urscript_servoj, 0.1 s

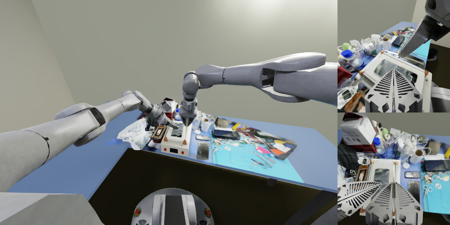R joints 8 -22 -106 -66 157 -28 -62, 423 -89 155, 34 -6 -94, -17 -99 0, 6. L joints 23 19 59 -45 -20 20 -58, 436 -25 121, 21 -68 -70, -96 -29 -1, 0. Base. Camera -238 25 630, 86 1 -50, 1 -100 0
servoj([0.1475, -0.3754, -1.8534, -1.1524, 2.7424, -0.4932, -1.0843]) # right
rq_move(243) # right
servoj([0.4022, 0.3332, 1.0271, -0.7858, -0.3422, 0.3516, -1.0161]) # left
rq_move(255) # left
set_base([0.000, 0.000, 0.0000])

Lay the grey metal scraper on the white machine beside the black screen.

servoj([0.1797, -0.3299, -1.9376, -1.1250, 2.8188, -0.4494, -1.0641]) # right
rq_move(255) # right
servoj([0.4017, 0.3296, 1.0306, -0.7778, -0.3402, 0.3555, -1.0169]) # left
set_base([0.000, 0.000, -0.0006])
